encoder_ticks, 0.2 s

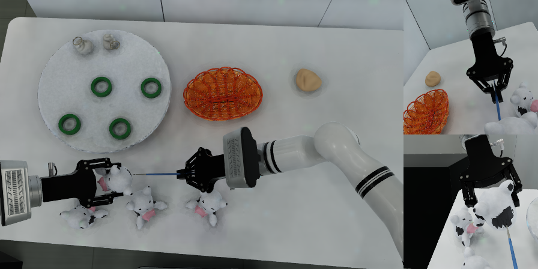R joints 36 105 -119 -61 -77 -60 92, 302 37 121, -5 82 -57, 100 6 0, 3. L joints -3 -98 83 67 80 87 -60, 284 168 157, 22 -85 -47, -95 -7 -32, 50. Camera 148 -3 925, 29 0 -96, 1 -100 0
2457,3241,693,1351,1176,1370,3092,3,2009,937,2993,2815,2961,3041,1366,50

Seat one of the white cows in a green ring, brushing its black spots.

2465,3250,687,1339,1165,1383,3115,0,2009,937,2993,2815,2962,3041,1366,8
